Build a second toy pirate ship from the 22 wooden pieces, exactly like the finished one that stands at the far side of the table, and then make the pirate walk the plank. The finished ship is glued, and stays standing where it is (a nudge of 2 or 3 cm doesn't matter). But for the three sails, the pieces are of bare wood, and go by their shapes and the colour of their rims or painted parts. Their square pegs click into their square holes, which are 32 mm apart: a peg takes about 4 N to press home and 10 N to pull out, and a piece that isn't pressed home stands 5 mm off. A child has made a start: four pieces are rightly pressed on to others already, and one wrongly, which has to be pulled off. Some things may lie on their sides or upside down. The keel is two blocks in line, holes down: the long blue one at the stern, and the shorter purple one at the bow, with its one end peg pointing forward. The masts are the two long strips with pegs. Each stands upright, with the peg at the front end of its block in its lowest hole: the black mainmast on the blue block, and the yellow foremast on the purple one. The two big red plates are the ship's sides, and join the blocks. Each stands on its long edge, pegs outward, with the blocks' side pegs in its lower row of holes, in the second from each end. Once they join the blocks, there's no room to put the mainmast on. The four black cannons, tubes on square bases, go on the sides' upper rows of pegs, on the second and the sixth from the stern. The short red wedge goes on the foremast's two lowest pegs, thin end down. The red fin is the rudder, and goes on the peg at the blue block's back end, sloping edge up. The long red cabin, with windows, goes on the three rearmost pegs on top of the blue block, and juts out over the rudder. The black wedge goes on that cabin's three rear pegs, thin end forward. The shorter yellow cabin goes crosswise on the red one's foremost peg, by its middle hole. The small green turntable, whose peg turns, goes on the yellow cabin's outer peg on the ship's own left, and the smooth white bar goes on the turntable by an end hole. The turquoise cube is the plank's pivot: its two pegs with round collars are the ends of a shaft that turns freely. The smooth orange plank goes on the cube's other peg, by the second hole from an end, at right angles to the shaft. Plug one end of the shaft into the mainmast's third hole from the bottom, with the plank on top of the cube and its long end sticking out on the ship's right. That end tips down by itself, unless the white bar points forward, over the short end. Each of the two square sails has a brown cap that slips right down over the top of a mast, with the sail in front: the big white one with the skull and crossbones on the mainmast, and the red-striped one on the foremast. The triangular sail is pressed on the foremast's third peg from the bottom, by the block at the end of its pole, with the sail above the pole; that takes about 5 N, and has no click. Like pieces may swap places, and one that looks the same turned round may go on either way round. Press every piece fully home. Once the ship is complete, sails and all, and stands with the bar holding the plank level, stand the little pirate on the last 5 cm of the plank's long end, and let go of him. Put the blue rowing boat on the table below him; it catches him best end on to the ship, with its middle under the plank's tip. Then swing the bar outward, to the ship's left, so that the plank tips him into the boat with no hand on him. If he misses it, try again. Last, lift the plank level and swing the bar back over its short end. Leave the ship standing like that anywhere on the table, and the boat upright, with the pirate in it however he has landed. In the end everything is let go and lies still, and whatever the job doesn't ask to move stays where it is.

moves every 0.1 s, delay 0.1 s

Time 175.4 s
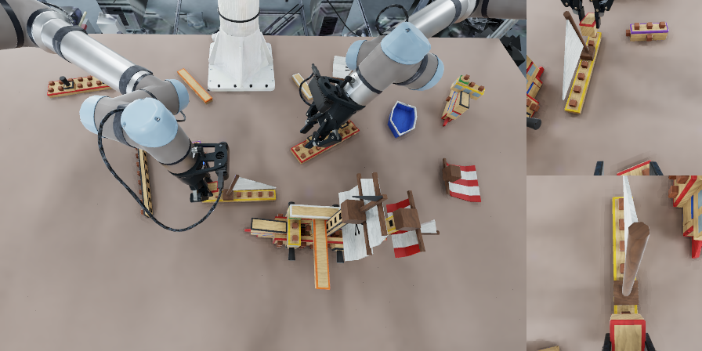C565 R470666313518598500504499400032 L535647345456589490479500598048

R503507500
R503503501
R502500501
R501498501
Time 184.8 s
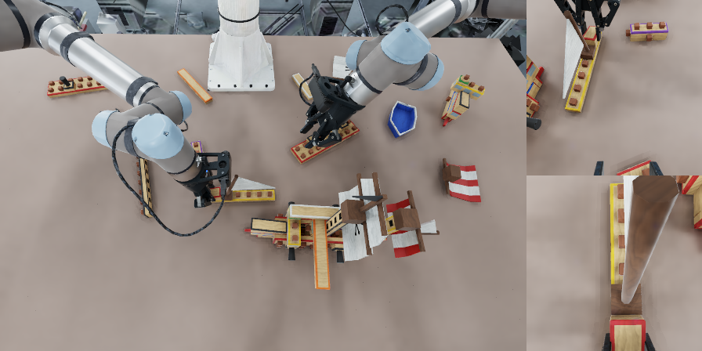C565 R470674313518598500504499400032 L535647345456589490479500598048

R501502501
R501503501
R501503501
R501503501
R501503501
R502502500
R502502500
R500500500
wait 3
R500500500500500500515
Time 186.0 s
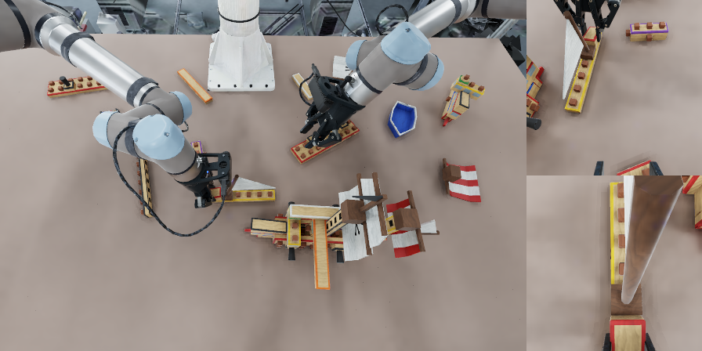C565 R470674313518598500504499400032 L535647345456589490479500598048

R500500500500500500515
R500500500500500500515
R500500500500500500515
R500500500500500500512
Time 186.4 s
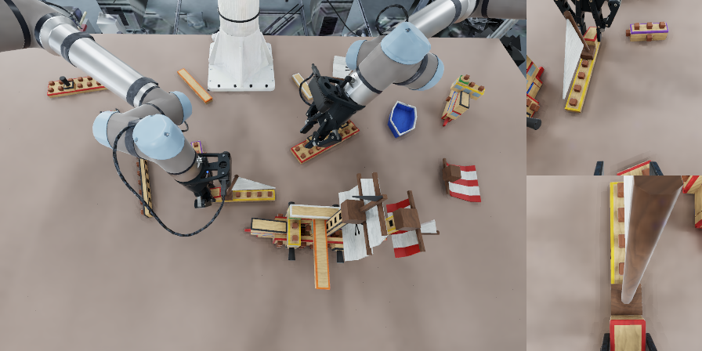C565 R470674313518598500504499400047 L535647345456589490479500598048

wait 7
R496504500
R492508499
R488511499
R485513499
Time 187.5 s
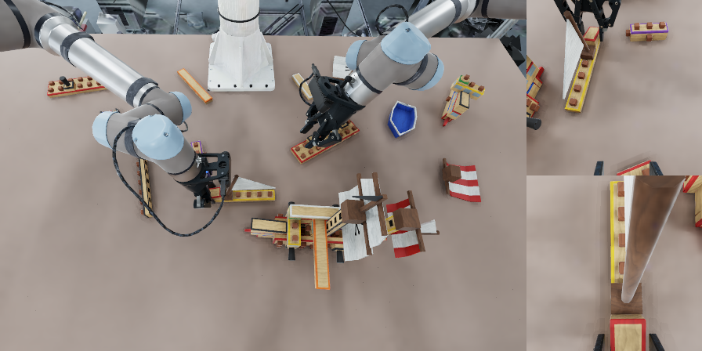C565 R469675313518598500505499400047 L535647345456589490479500598048

R485512499
R486511499
R490508499
R493506499
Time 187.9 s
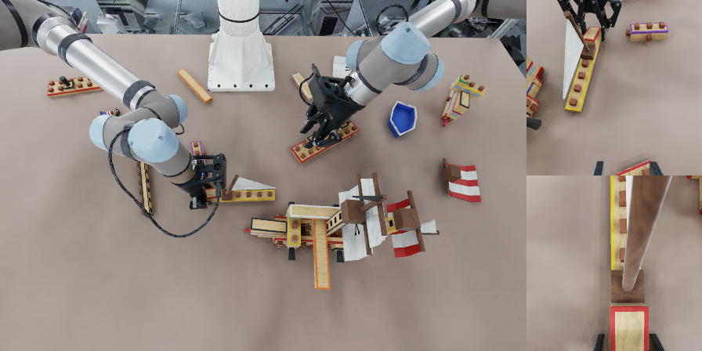C565 R467677313518598500505499400047 L535647345456589490479500598048

R495504499
R497502499
R498501499
R498501499
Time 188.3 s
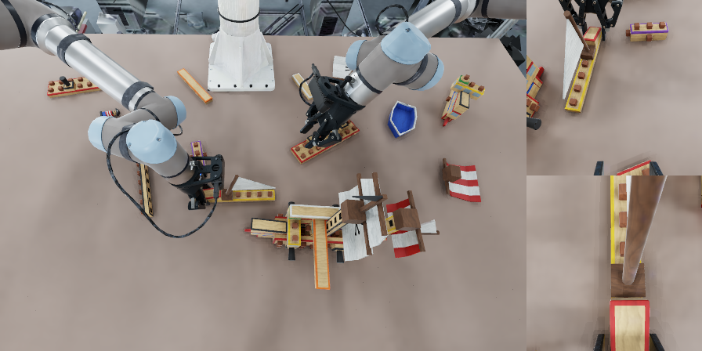C565 R465678313518598500505499400047 L535647345456589490479500598048

R498501499
hold
hold
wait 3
R501500500500500500460
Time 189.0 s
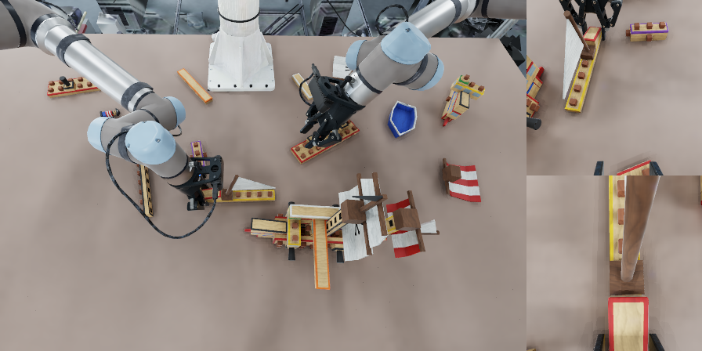C565 R465679313518598500504499400047 L535647345456589490479500598048

R501500500500500500460
R501500500500500500460
hold
R501499500500500500466
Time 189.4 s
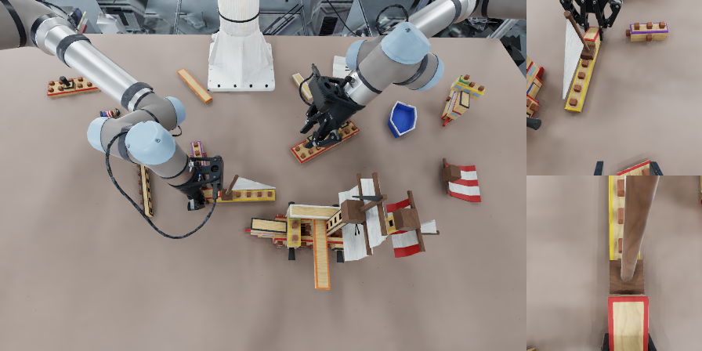C565 R465679313518598500504499400033 L535647345456589490479500598048

R501499500500500500468
R501499500500500500468
R501499500500500500468
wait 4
R500488500 L482503501498507497500
R500476500 L465506502495514494500
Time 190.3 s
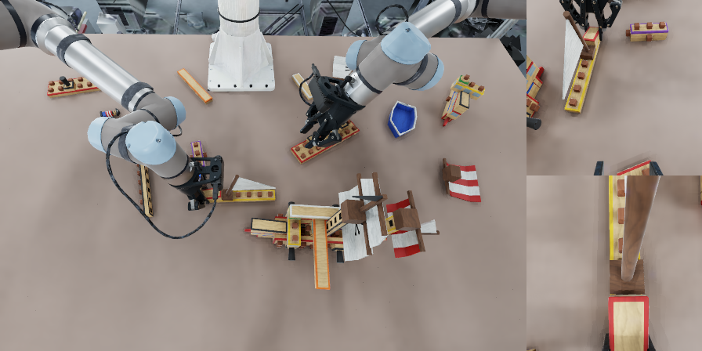C565 R465679313517598500504500400032 L535647345456589490479500598048

R496463500498500498490 L441511503491525489500
R491454499496500497490 L424514504488534486500
R474446499493501495490 L415516505487541483500
R459441498491501493490 L411516506487545482500
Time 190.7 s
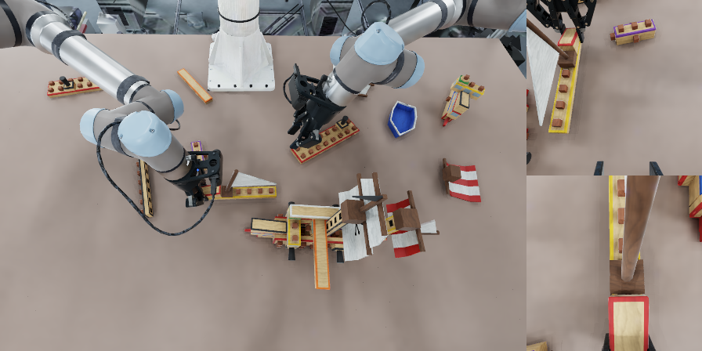C565 R465669313519598498504497400032 L520649346462592492501509600048

R440444498496501497490 L412516506488547482500
R427447498501500501490 L413515506489549482500
R418458498505500504490 L414514506490550482500
R413468498507499506490 L414514506492551482500
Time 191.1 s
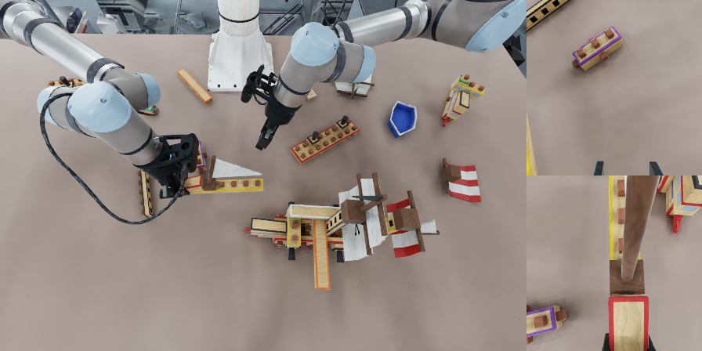C565 R450656312521598495504494400032 L499654347474596495541516590048

R420481498506500505490 L413514507493551482500
R429491499504500503490 L412514507495552482500
R450497499 L409515507497551483500
R467500500 L406515507498551484500
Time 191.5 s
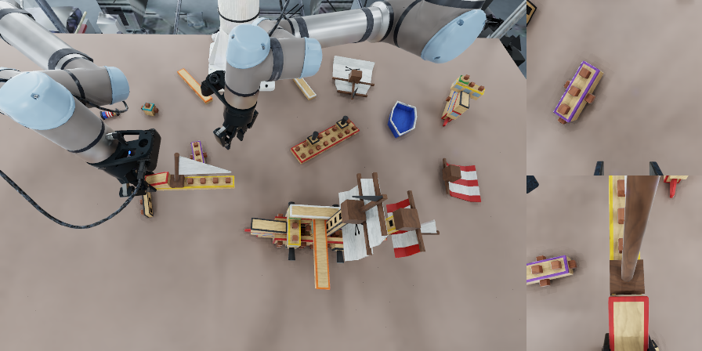C565 R434651311518598500504499400032 L481657348486599497573513567048

R481501500 L415513507500544486500
R490501500 L424511506501537489500
R495501500 L446507505501525492500
R497501500 L465504504501515495500
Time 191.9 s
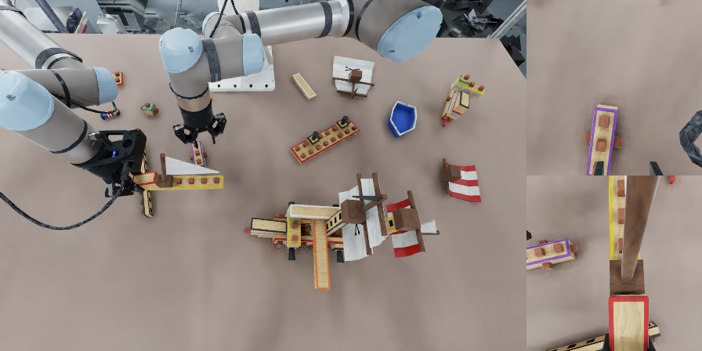C565 R428651311518598500504499400032 L461661349497600499594503535048

L481502503500508497500
L490501502500504499500
L495500502
L497500501
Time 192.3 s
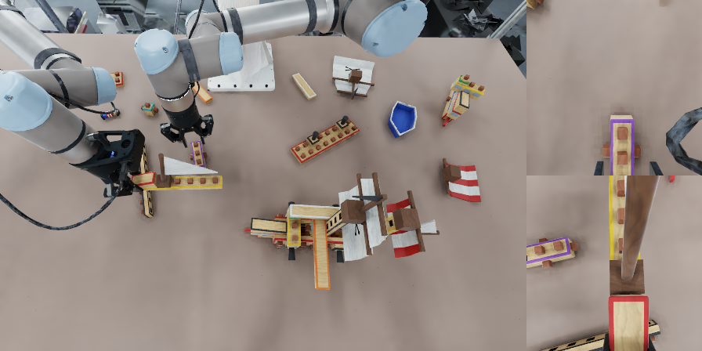C565 R427651311518598500504499400032 L454661349500600500597500526048

L498500501
hold
hold
hold
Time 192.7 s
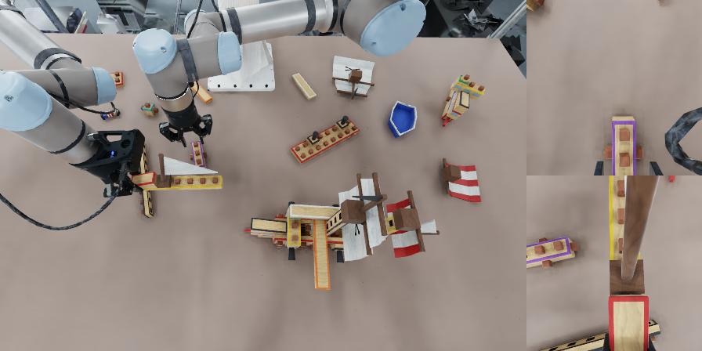C565 R427651311518598500504499400032 L453661350500600500597500525048

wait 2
L499513505
L498527510
L498537511
L499543512
L500542509
L501539506
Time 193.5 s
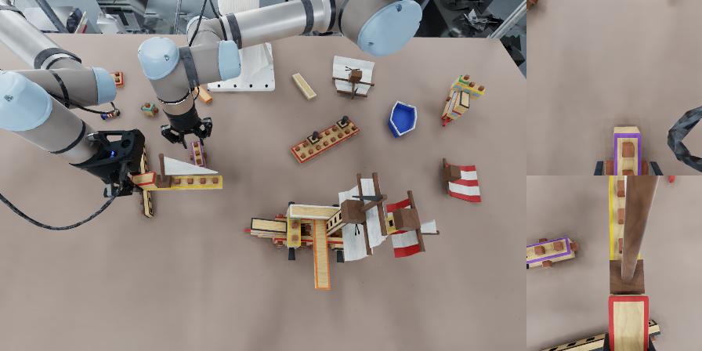C565 R428651311518598500504499400032 L452670352500600500597500525048

L502533503
L502527502
L501518501
L500511500
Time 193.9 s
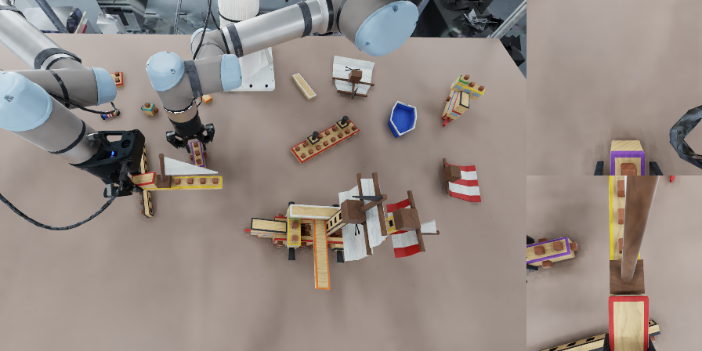C565 R427651311518598500504499400032 L453677353500600500597500525048

L499505500
L499502500
hold
hold
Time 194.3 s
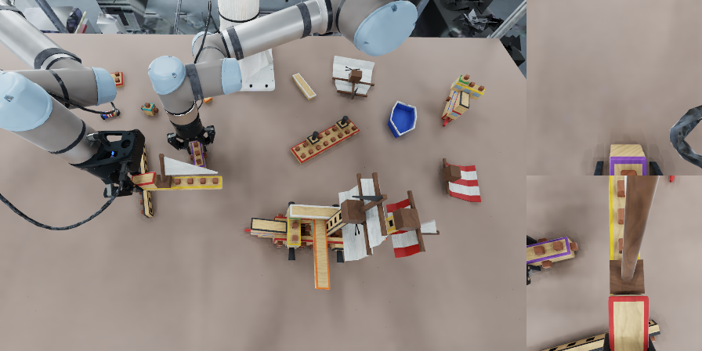C565 R427651311518598500504499400032 L453679353500600500597500525048

hold
L500500500500500500460
L500500500500500500460
L500500500500500500460
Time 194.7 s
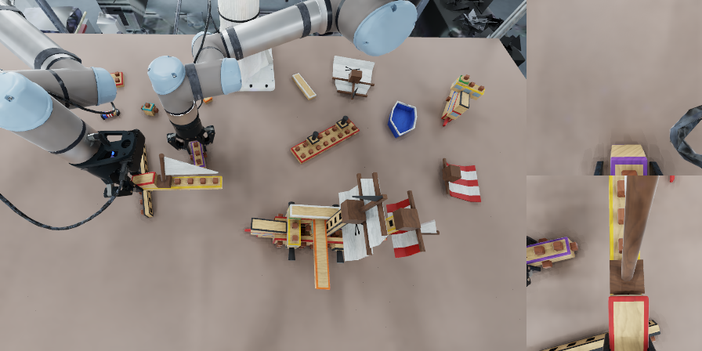C565 R428651311518598500504499400032 L453679353500600500597500525048

hold
L500500500500500500462
L500500500500500500468
L500500500500500500468
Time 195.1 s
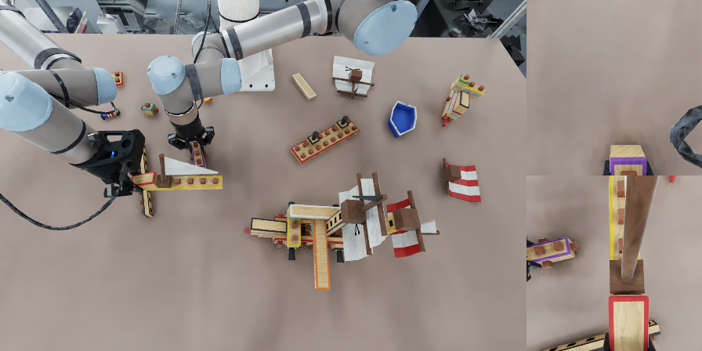C565 R428651311518598500504499400032 L453679353500600500597500525032

L500500500500500500468
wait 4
R514490509502496499490 L501487500
R528481517503492497490 L501473500
R548468530506485494490 L509460502495506504490
R563458539508479491490 L518452503491511508490
R573452547509474489490 L534454506482520513490
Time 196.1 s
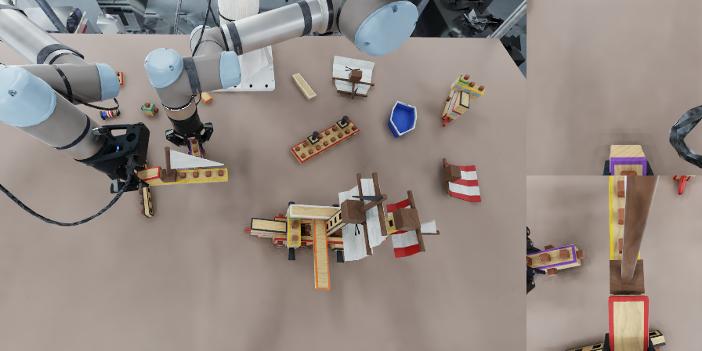C565 R435647316520598505512503401032 L453672354498600498597502523032

R579448551510471486490 L546458509475527517490
R582447555510469484490 L553464513469532518490
R583446556510468482490 L557468515465535518490
R583447558510468481490 L559470515461535517490
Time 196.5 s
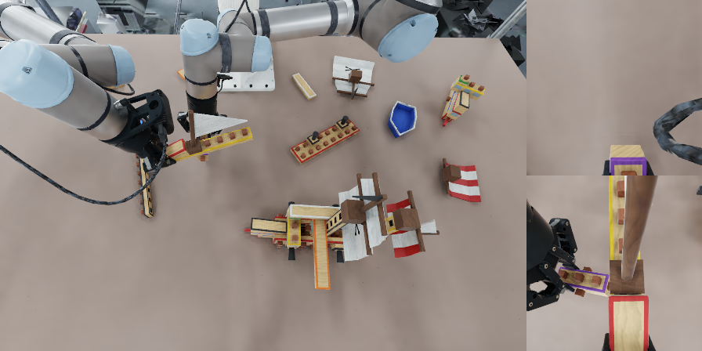C565 R454635328528594519536508407032 L463663356481596479598518498032

R584448559509468479490 L559472516459534515490
R584452561508470479490 L560473516456532513490
R585455562507471478490 L561474516454531511490
R576472558506476481490 L564474517453528509490
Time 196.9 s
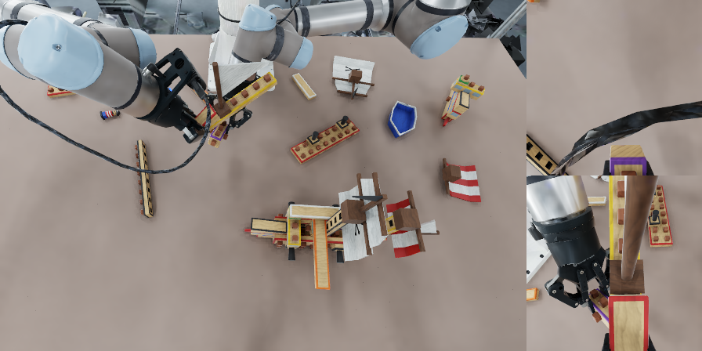C565 R474623342537586534560506420032 L477657359460581457589524462032

R568487554505480484490 L566475517451526507490
R551505543503487489490 L564477516456521506490
R538519533502492493490 L560479515461517504490
R524519522501496496490 L545486511472511502490
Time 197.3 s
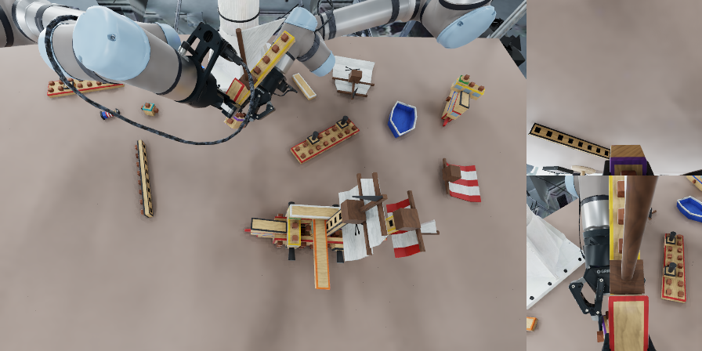C565 R488620353541580543571501430032 L489652363446560441579512439032

R514515513501498498490 L531491508482506501490
R508509507 L518496504490503500490
R504504503 L510498502495501500490
R502502501 L505500501
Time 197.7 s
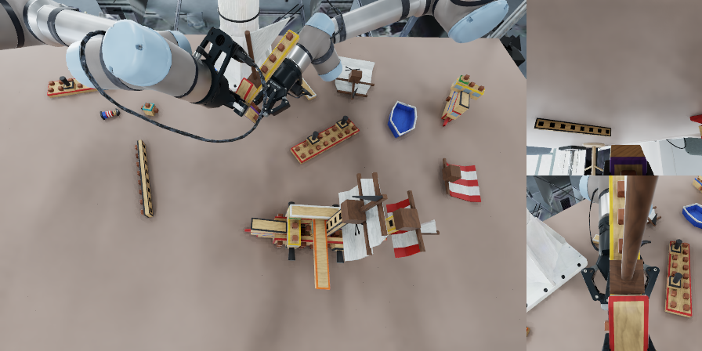C565 R492624357542579545573500432032 L498649365440547435574501433032

L503500500
L502501500
hold
hold
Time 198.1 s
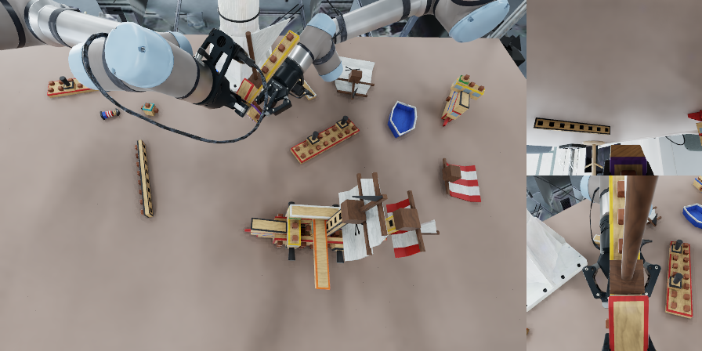C565 R493624357542579545573500432032 L499649365440546434574500432032

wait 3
R500500501
R500501501
R501502501
R501503502500500499490
R501504502
R501504501
R500504501
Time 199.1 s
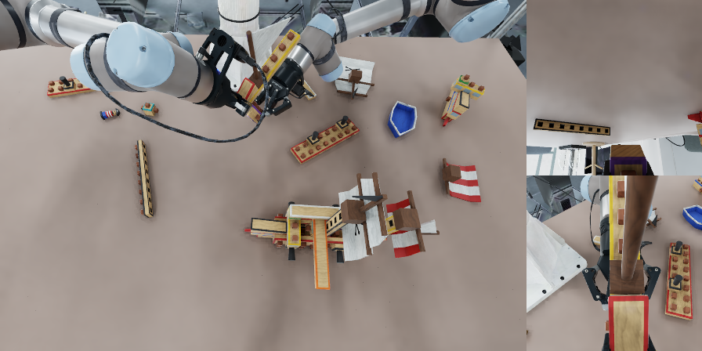C565 R493624358543578545574499432032 L499649365440547435574500433032

R500505501
R500505501
R500506501
R500506501
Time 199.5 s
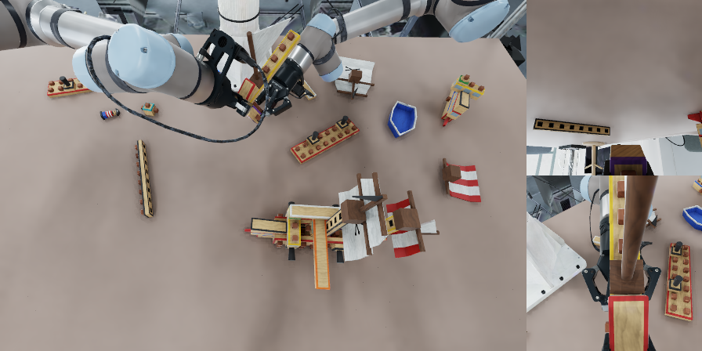C565 R494625358543578545574499432032 L499649365440547435574500433032

R500505501
R500505501
R500505501
R500505501
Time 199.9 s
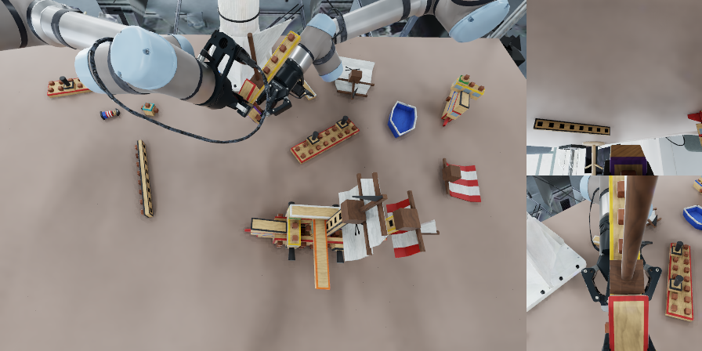C565 R494626358543578545574499432032 L499649365440547435574500433032

R499505501
R499505501
R499504501
R499504501
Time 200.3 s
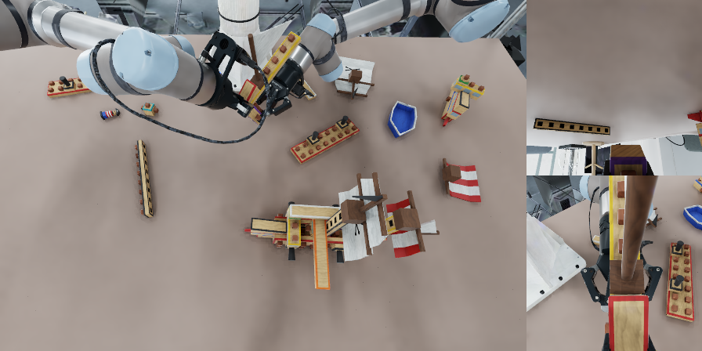C565 R494627359543578545574499432032 L499649365440546435574500433032

R499504500
R500504500
R500504500
R500503500
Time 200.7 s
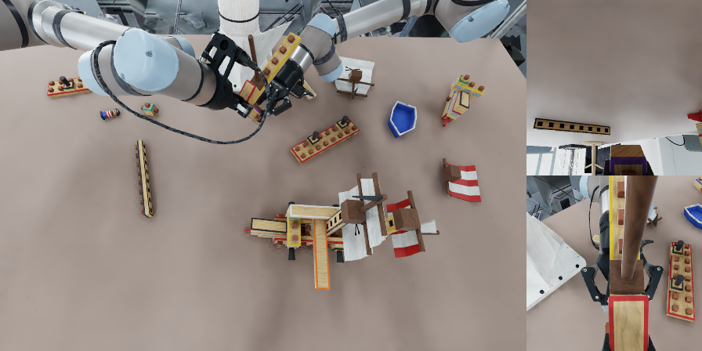C565 R494627359543578545573499432032 L499649365440546435574500433032

R500503501
R500503501
R500503501
R500504501
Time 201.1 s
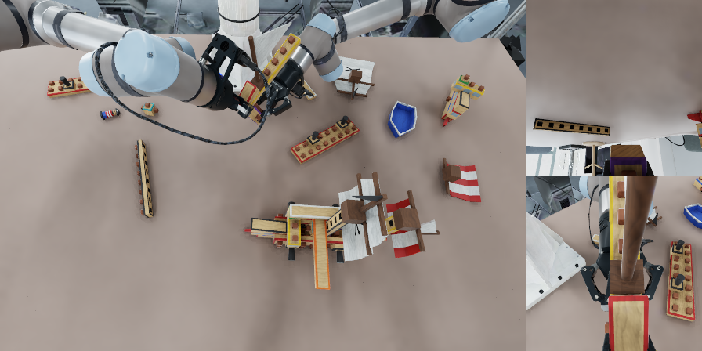C565 R494628359543578545573499432032 L499649365440547435574500433032

R500500500
hold
hold
hold
hold
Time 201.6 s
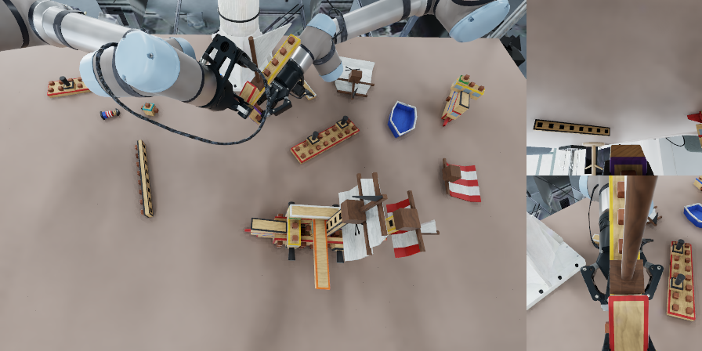C565 R494628359543578545573499432032 L499649365441547435574499432032

hold
R499498500
R499498499
R499498499501500499490
R499498499
R499498499
R499500498
hold
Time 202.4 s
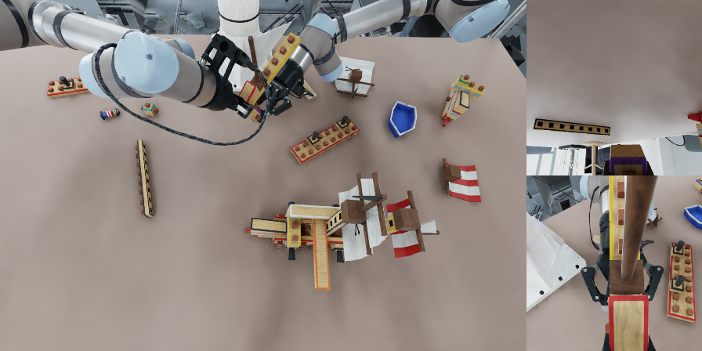C565 R494628359543578546573499432032 L499649365440547435574500432032

R499501499
hold
R500502500
R500502500
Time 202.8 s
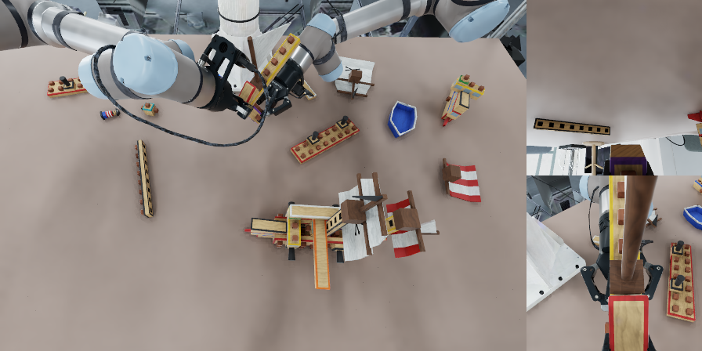C565 R494628359543578546573499432032 L499649365440546435574500433032

R501502501
R501502501
R501503502
R501503502
R501504502
R502504503
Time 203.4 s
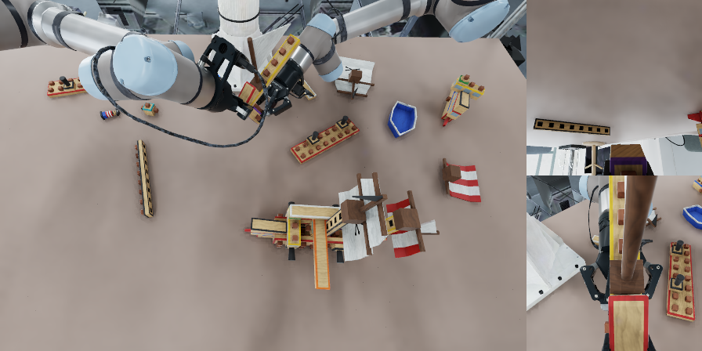C565 R494628358544578546573499432032 L499649365440547435574500433032

R502504503
R502504503
R502503503
R500500500
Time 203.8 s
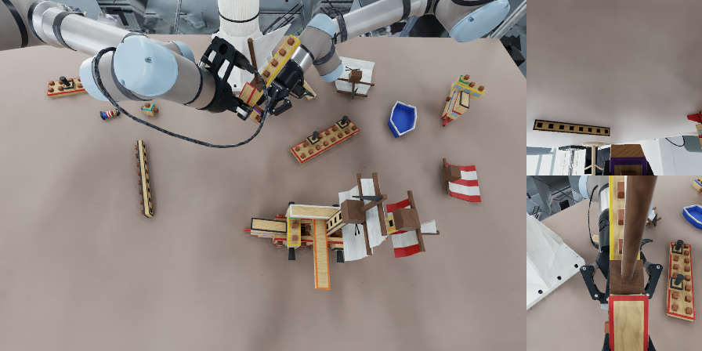C565 R494629358544578545573499432032 L499649365441547435574499433032

L499498500
L499498500
R499498499 L499498500
R500498500 L499498500
L499498500
hold
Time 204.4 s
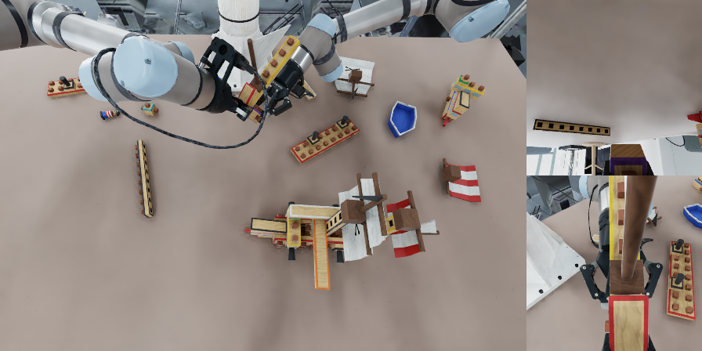C565 R494629358543578546573499432032 L499649365441547435574500433032

hold
hold
hold
hold
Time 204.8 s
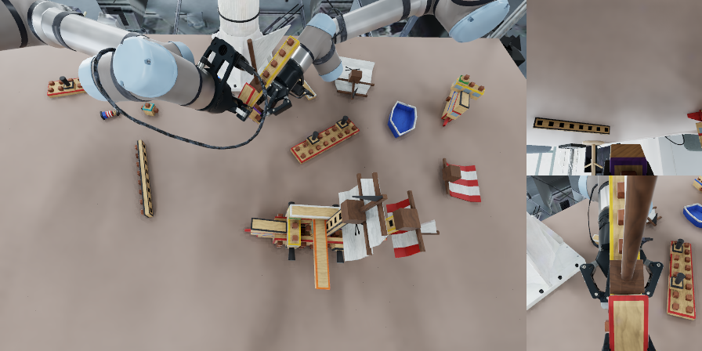C565 R494629358543578546573499432032 L499648365440546434574500433032

R501499501501499499490
R501500501502499498490
R502501501503499497490
R502502501503499497490
R501502500
R501502500
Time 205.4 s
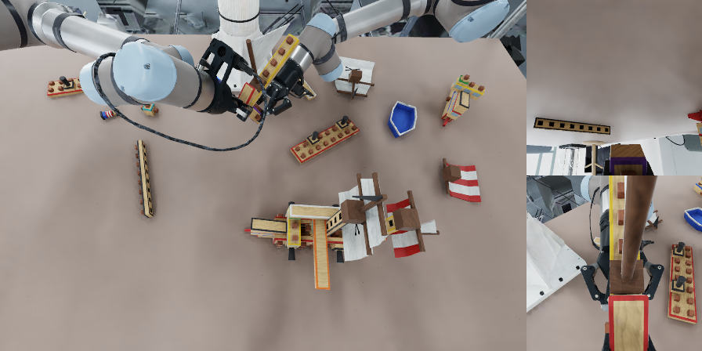C565 R494629359544576548574499433032 L499649365440546435574500433032

R501502500
R501502500501500499490
R501502500
R501503500502500499490
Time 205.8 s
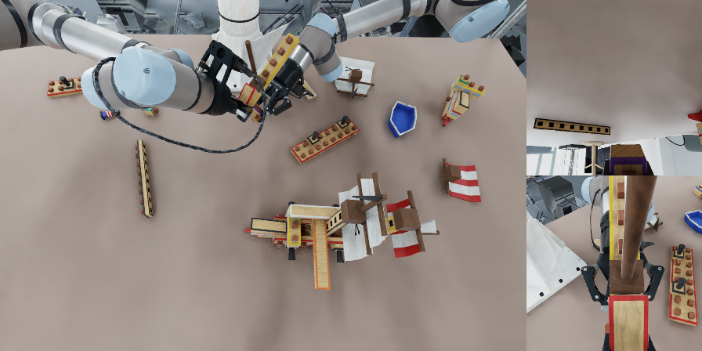C565 R494629359545575549574499433032 L499649365440547435574500433032

R501503501
R502503501
R502503501502500499490
R502503501
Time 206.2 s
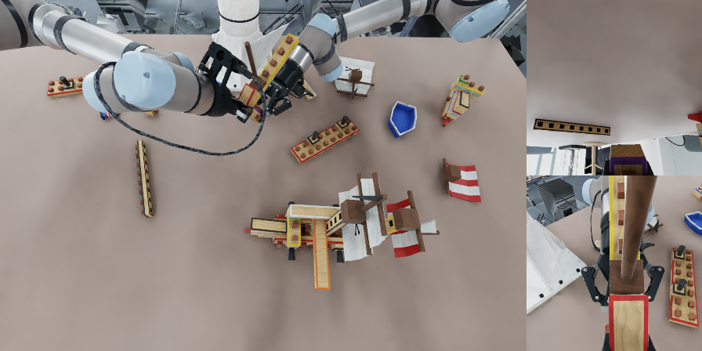C565 R494630359546574549574499433032 L499649365440547435574500433032

R502503501502500498490
R501503501
R501503501
R501503501 L499498500
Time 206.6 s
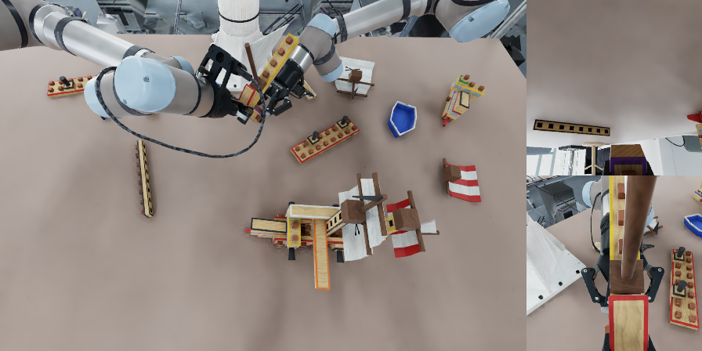C565 R494630359547573551574499433032 L499649365441547435574499433032

R500500500 L499498499
L499498499
L499498499
L499498499
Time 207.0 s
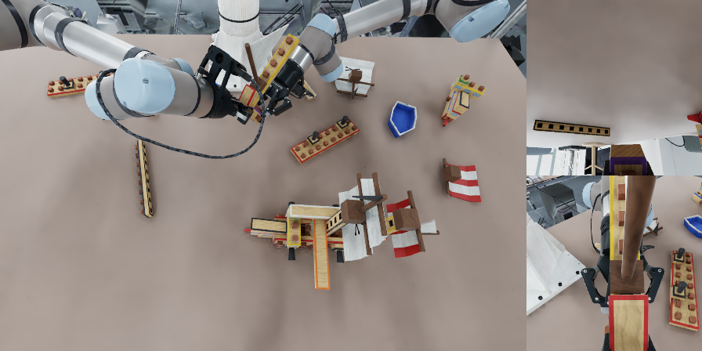C565 R494630359547572551574499433032 L499649365441547435574499432032

R500501500499500501490 L499498499
R501502501498500502490 L499498499
R501502501498500502490 L499498499
R501503501 L500498499
R501503501500500500490
R501503501
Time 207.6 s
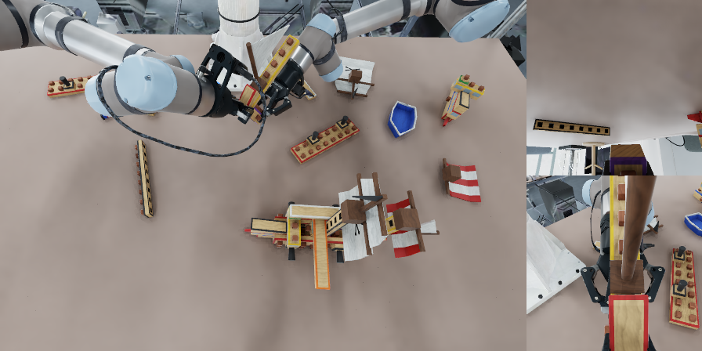C565 R495630359546574550574499433032 L499649365440547435574500433032

R501503501502500499490
R501504502
R501504502503500498490
R501504502503501498490
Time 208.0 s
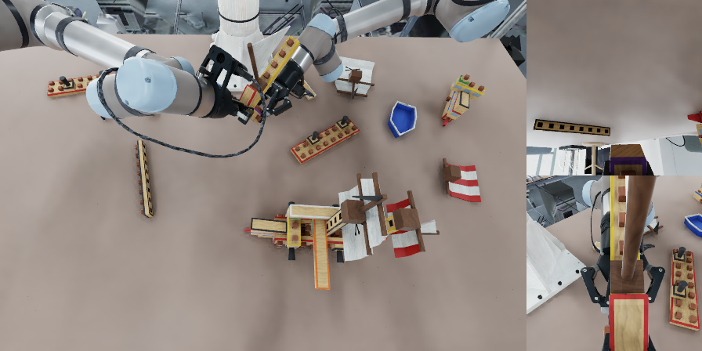C565 R495631359547573551574499433032 L499649365440547435574500432032

R501505502503501498490
R501505502503500498490 L499498500
R501505502503500498490 L499498499
R500500500500500500490 L499497499
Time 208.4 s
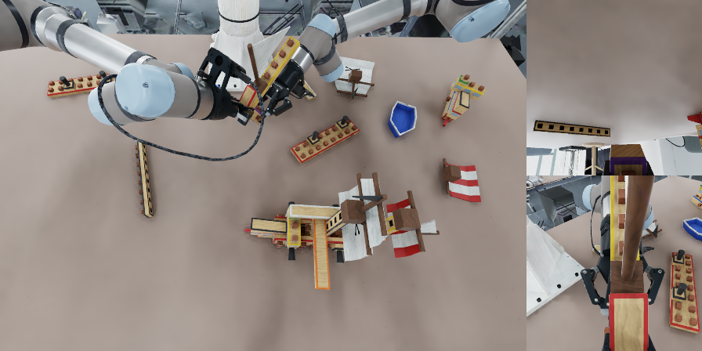C565 R495631360549570552574499433032 L499650365441547435574499432032

L499497499
L499496499
L499497499
L499497500
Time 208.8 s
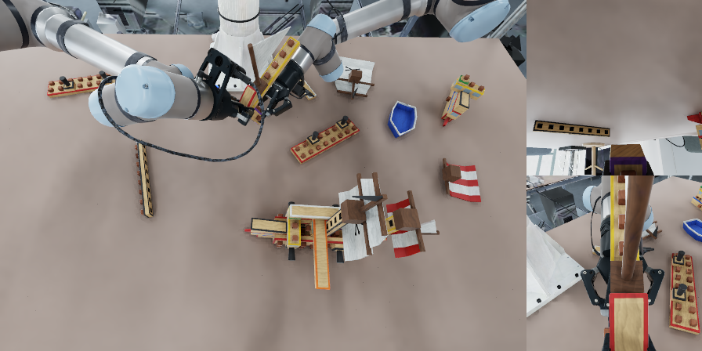C565 R495631359548571552574499433032 L499650365441547435574499432032

L499498500
L499498500
L499498500
L499498500
R499501500501500500514 L499498500
